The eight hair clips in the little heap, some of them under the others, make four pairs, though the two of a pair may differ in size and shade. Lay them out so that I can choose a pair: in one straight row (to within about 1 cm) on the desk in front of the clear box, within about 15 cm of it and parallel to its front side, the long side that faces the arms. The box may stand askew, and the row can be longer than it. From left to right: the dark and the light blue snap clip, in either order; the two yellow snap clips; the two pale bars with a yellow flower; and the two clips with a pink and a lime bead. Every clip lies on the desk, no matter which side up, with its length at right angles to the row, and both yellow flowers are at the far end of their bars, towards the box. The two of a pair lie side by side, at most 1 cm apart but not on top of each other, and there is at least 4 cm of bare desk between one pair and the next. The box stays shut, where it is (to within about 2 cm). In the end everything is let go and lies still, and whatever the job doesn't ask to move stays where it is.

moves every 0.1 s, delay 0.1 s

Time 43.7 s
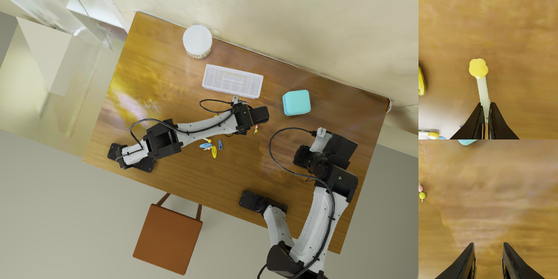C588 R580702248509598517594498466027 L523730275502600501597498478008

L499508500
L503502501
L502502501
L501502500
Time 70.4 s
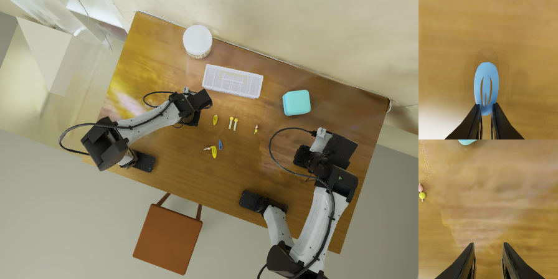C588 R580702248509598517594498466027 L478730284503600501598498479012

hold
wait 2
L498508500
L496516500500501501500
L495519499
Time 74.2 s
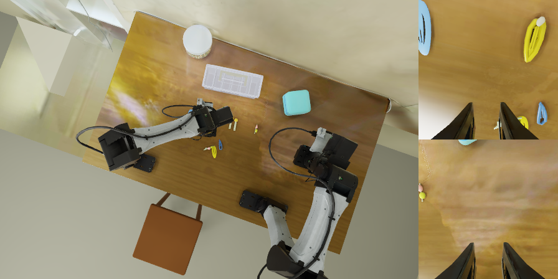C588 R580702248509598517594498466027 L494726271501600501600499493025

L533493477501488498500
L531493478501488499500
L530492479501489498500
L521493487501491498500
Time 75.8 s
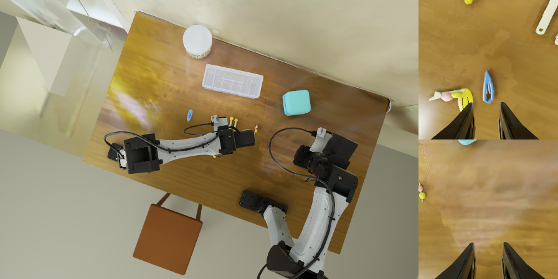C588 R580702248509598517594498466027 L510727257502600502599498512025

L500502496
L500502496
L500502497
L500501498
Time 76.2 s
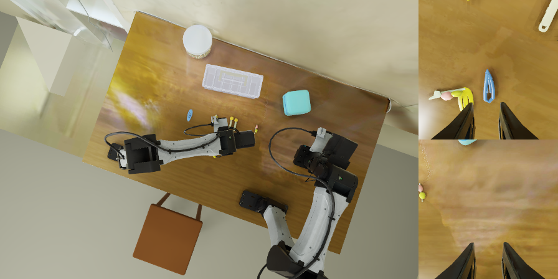C588 R580702248509598517594498466027 L510728257502600502599498512025

hold
hold
hold
hold
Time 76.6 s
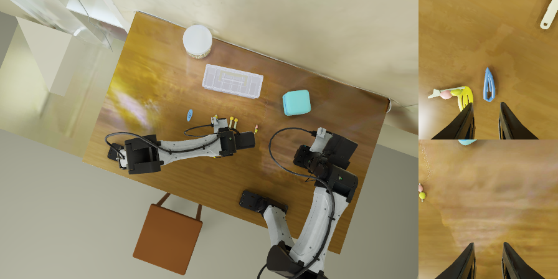C588 R580702248509598517594498466027 L510728256501600502599498512025

L498508498501499500500
L497517495
L498520494
L500518496
L502514499
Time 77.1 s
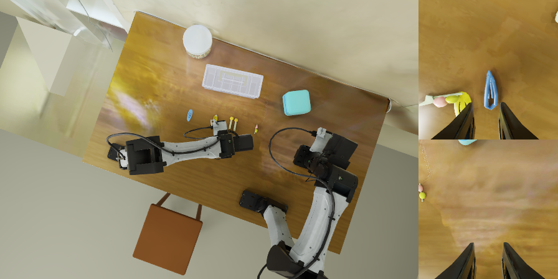C588 R580702248509598517594498466027 L510733255502600503599498513025

L501510501
L501506501
L501504501
L501502501
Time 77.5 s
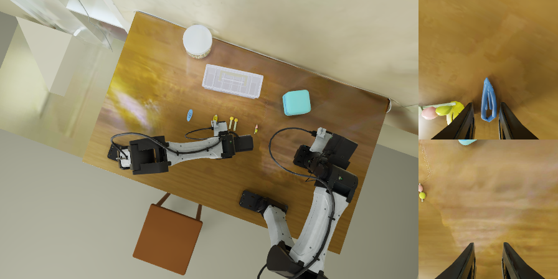C588 R580702248509598517594498466027 L511736254501600503599498513025

L500502501
L500503501
L500503501
L500503501
L500502501
L500502501500499500495
L500502501500499500495
L499502501500499500495
L498502500500500501495
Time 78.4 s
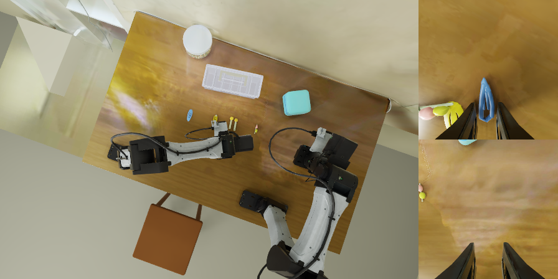C588 R580702248509598517594498466027 L511737254502600503599497514021

L498502500500500501495
L497502500500500502495
L496502500500500502495
L497502500500500502495
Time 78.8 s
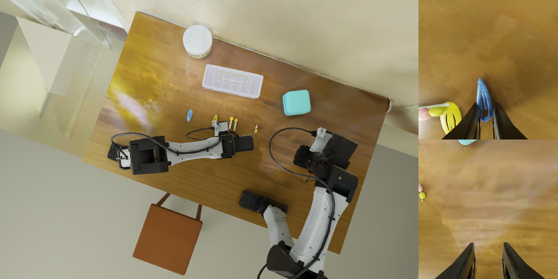C588 R580702248509598517594498466027 L512737255503600503599496514014

L497502500500500502495
L497502500500500501495
L497502500500500501495
L497502500500500502495
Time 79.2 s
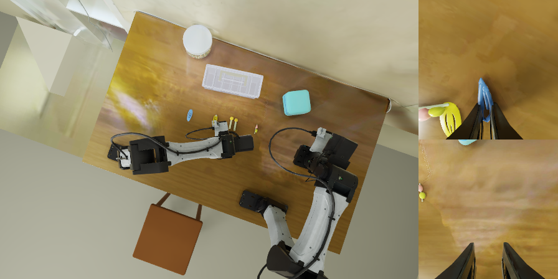C588 R580702248509598517594498466027 L512737255503600503599496514011

L497502500500500502508
L499494500500500499500
L502487500500500497500
L502479500500500499500
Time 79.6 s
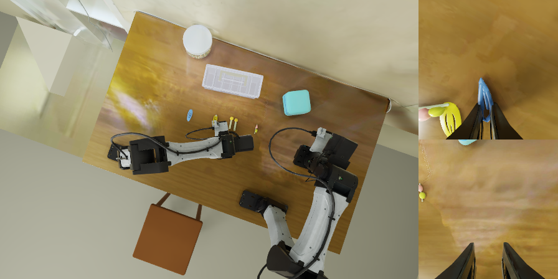C588 R580702248509598517594498466027 L512737255503600503599496514011

L503471500500500502500
L503467506500503499500
L512468512500506493500
L498471520500509493500
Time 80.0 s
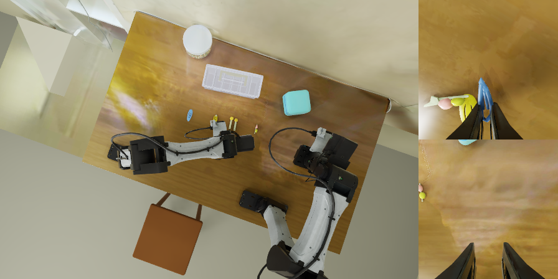C588 R580702248509598517594498466027 L508734254496600503599504513011

L490467529500511492500
L492468523500509492500
L490471524501511492500
L484476526501512493500
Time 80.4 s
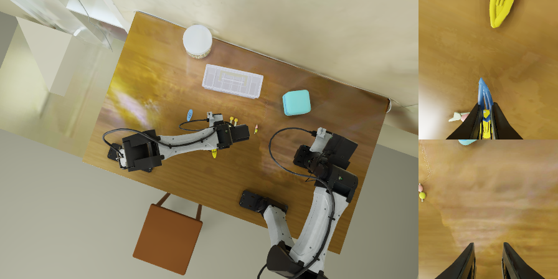C588 R580702248509598517594498466027 L504731262496600502600504507011

L484479525500511493500
L484477530501511492500
L484478531501512492500
L486478528501512492500
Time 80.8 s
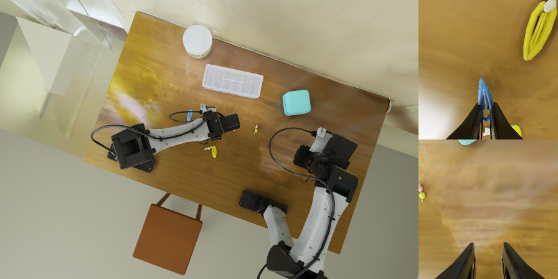C588 R580702248509598517594498466027 L495731269495600500600505499011

L487479528502512492500
L488480526502513492500
L489480525502512492500
L492480523503512492500
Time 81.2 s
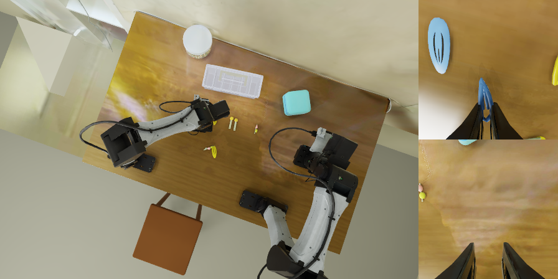C588 R580702248509598517594498466027 L488730276495600499600505492011

L495480519503512492500
L499480515503511492500
L502483513503508492500
L504486512503505492500
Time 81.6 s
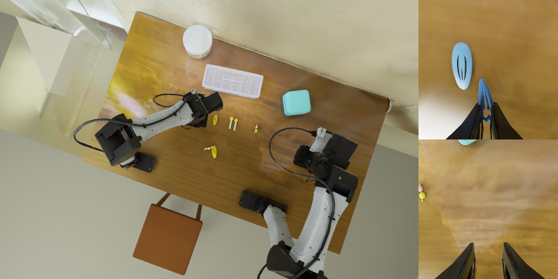C588 R580702248509598517594498466027 L483730282496600498598504482011

L504488511503503493500
L505488510503502493500
L505489508503502493500
L505491508503502494500
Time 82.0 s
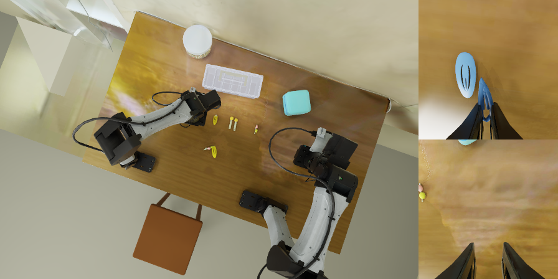C588 R580702248509598517594498466027 L482732284497600498598502480011

L506490507503502494500
L507488507503501494500
L506487507503501494500
L506486507503501494500
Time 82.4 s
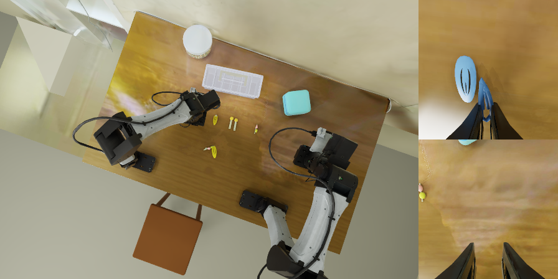C588 R580702248509598517594498466027 L482733284498600499598502479011

L506486507503501494500
L507485507503501494500
L507485506503501495500
L507488504502500495500
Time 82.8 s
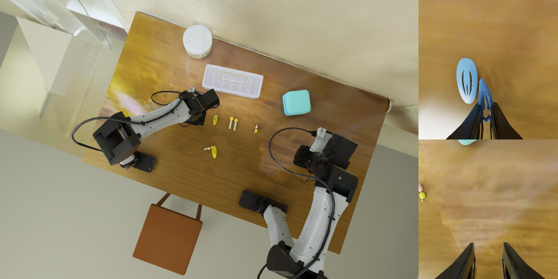C588 R580702248509598517594498466027 L482732284499600499598501479011

L506492503501500497500
L505495503
L505496502
L504497501
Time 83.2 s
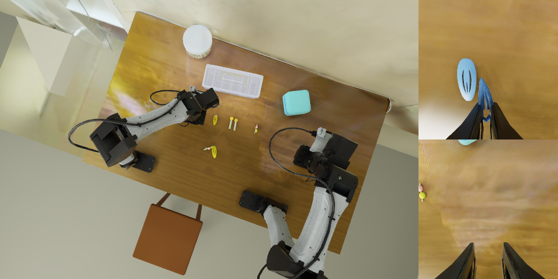C588 R580702248509598517594498466027 L483730285501600501598499478011

L502498500
hold
hold
hold
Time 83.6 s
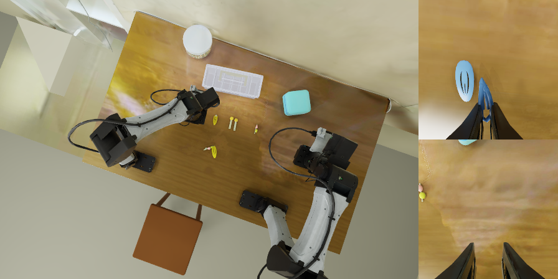C588 R580702248509598517594498466027 L484730286502600501598498478011

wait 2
L498506500
L496512500500500499500
L495515500
L492519497
L491518495497501503500
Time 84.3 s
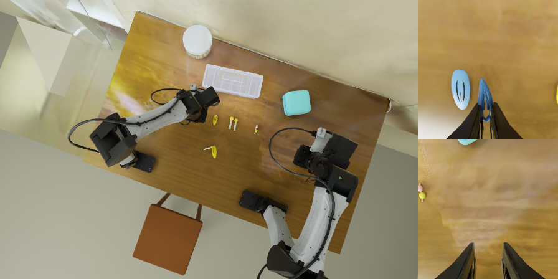C588 R580702248509598517594498466027 L485730287506600503598495479011

L491517495497501503500
L490517493497500504500
L490516493497500505500
L490515492497500505500
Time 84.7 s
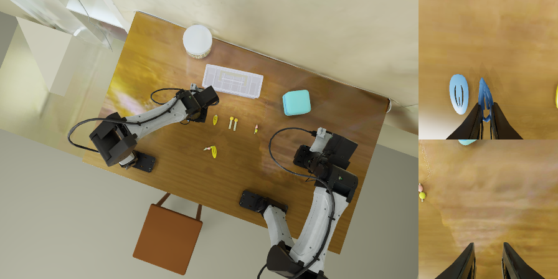C588 R580702248509598517594498466027 L485731288507600504597494479011

L490515493497500505500
L490515493497500505500
L492513494497500504500
L495510496498500503500
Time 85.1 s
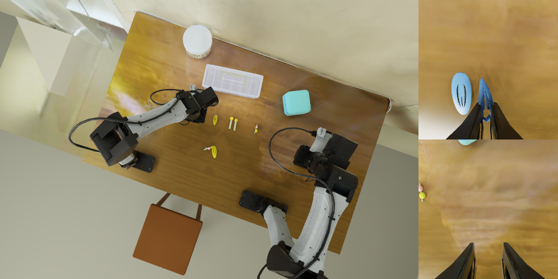C588 R580702248509598517594498466027 L484733287505600502598496479011

L498505498
L500502499500500500514
L500501499500500500509
hold
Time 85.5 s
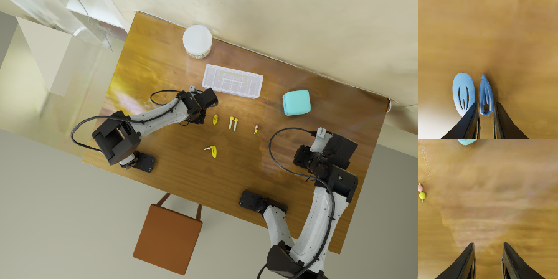C588 R580702248509598517594498466027 L483735286503600501598497479019

hold
hold
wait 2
R492503500498505501500 L501496501500500499500
R484506501497509501500 L502492501501500497500
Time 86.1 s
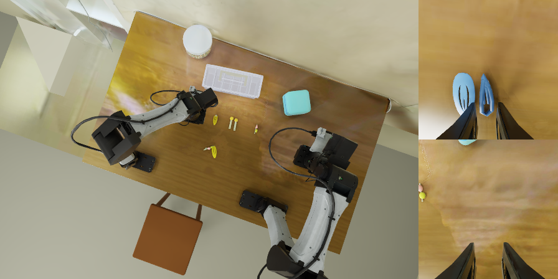C588 R580702248509598517594498465027 L483735286503600501598497479021

R473511501496514502500 L504487502502500496500
R466515499494517502500 L505483502503500495500
R470516497494517502500 L505481503504500494500
R470516496495518501500 L505478503502500497500
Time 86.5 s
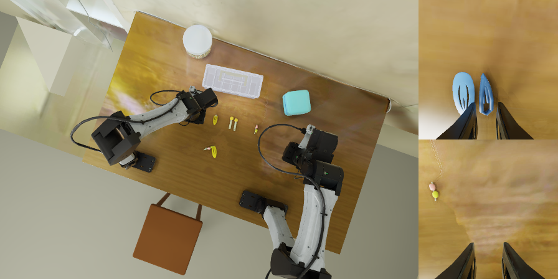C588 R571703250508599515592499461027 L483735286504600501598497479021

R468518496495518501500 L503477502500500500500
R464519497495518501500 L505476504499500501500
R476515498496516500500 L511478507
R476515499497517500500 L506483508503501497500
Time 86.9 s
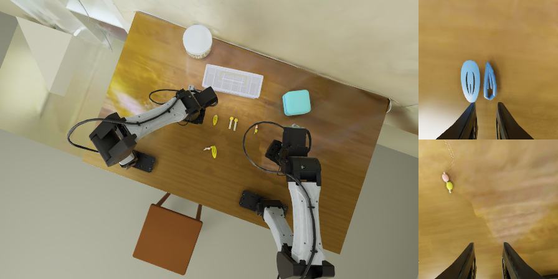C588 R557708250507599509587498450027 L482730286502600500598498479021

R472515500497517500500 L499486507504502498500
R465518501497517501500 L494484508504502498500
R476515501498515500500 L494484507504502497500
R476515500498515500500 L485479509505502497500
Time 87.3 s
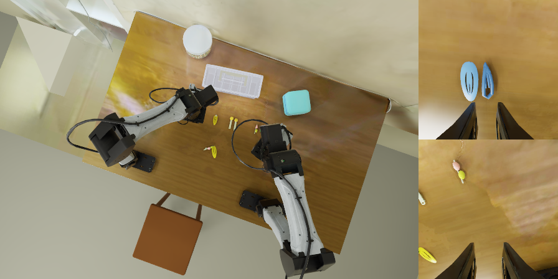C588 R546712251506600505581498441027 L483728287503600501597497478021

R472515501498515500500 L477477510506503498500
R464518501497516500500 L471474513507503498500
R475513502498514500500 L477478511506503498500
R473511504500514501500 L474478511506504499504
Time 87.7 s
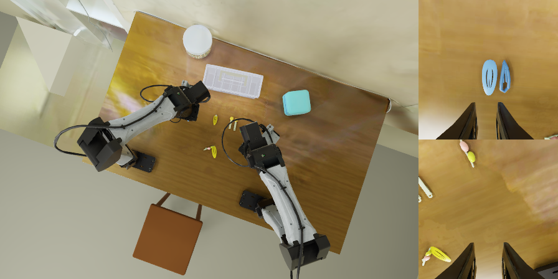C588 R536717250506600500574495433027 L476723289506600504597495477021

R468509507501514502500 L469477511506504499500
R459511507500515502500 L462473513507504499500
R469507507500513502500 L472477511507504499500
R468506507501514503500 L472477511507505500500
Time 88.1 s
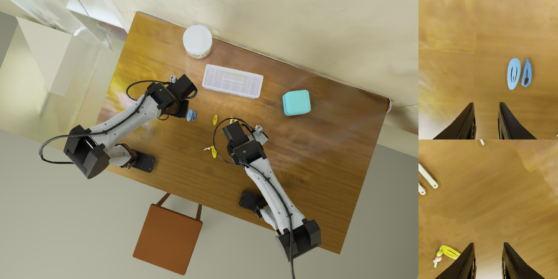C588 R526722251506600497567493426027 L467717292508599508597495476023

R464507508501514504500 L468478510506505500500
R456510508501514504500 L461475512506505500500
R467508505500512503500 L472478510506505500500
R469507505500513503500 L472479509506506500505
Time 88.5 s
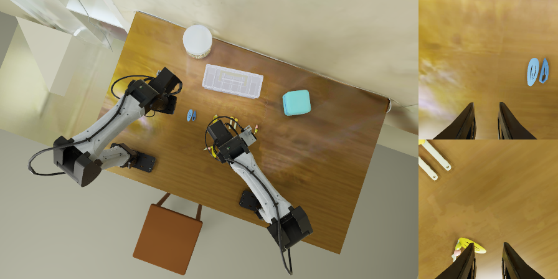C588 R516725253504600496559494420027 L457711296509599512597494475023

R466507507500514504500 L468478510506506500505
R460510507500514504500 L462473512507505499500
R471508504500511504500 L474478508506506499500
R477505503500511504500 L478478508506507499500
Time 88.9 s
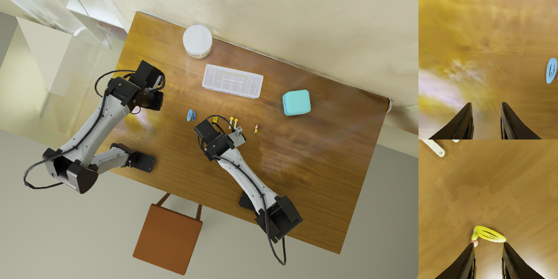C588 R506729254501600494550495414027 L447706299509598515596496474028

R481502504500511503500 L478477508506506498500
R480503504500510503500 L477475510507505498500
R482504504500509503500 L483473510508506497500
R487502503500507503500 L491477509507506497500
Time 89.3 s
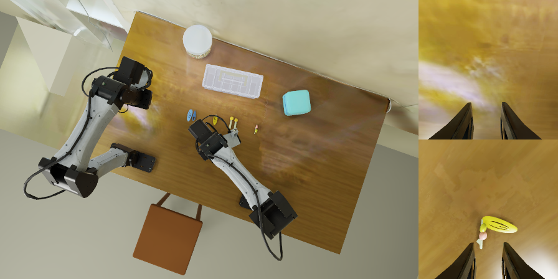C588 R501730254498600494542495410027 L438704300508598516596497471028

R489503502500505502500 L493478508507505497500
R490504501500503501500 L493479507507505497500
R490505500 L493478507507504497500
R491505500 L494478506507504497500
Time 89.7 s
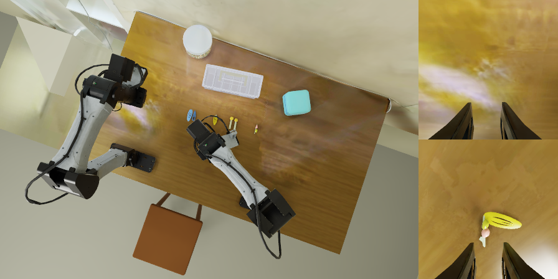C588 R500731254497600493539495408027 L435702302510598518595497469028

R491505500 L495479506507503497500
R493504500 L497481505507503497500
R494507499 L499482505506502498500
R495509499 L501483504506502498500
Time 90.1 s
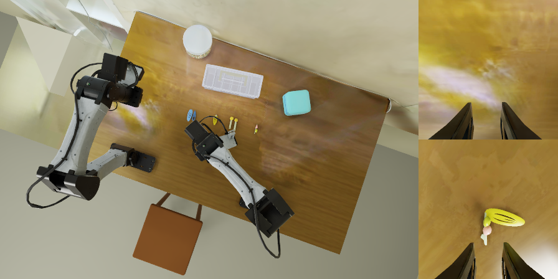C588 R498732254497600494538496408027 L433700302511597520594496467028

R496509498 L501484504505501498500
R498508496 L501484504505501498500
R500507496 L501484504505501498500
R500507496 L501487503505501498500
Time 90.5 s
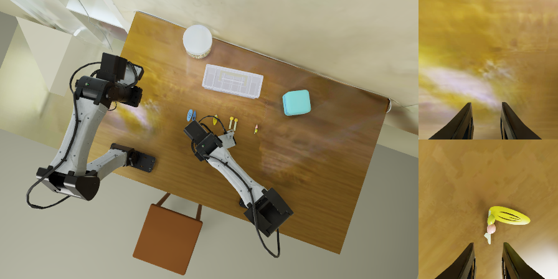C588 R497732255496600495538497408027 L433699303512597521594496466028

R500507496 L501493502
R500507496 L500497501
R501507496
R500504497
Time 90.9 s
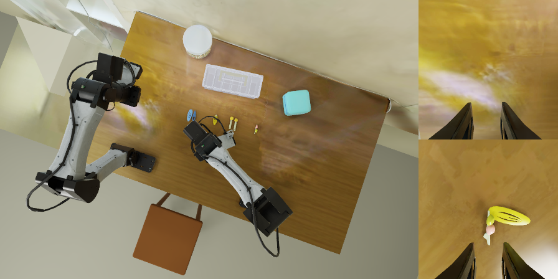C588 R497733255496600495538497408027 L433696303513596524594496465028

R500502499
hold
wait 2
R500508498501500501495
R499517495501501501495
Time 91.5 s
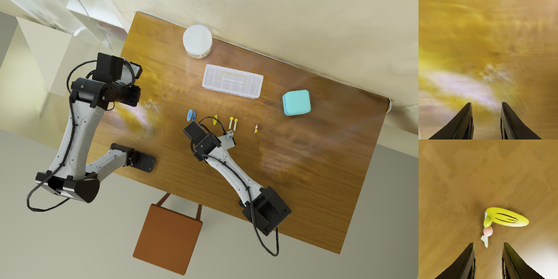C588 R497735254496600494538496407026 L433696303513596525594496465028

R499520495
R498518497
R498514500
R499511500
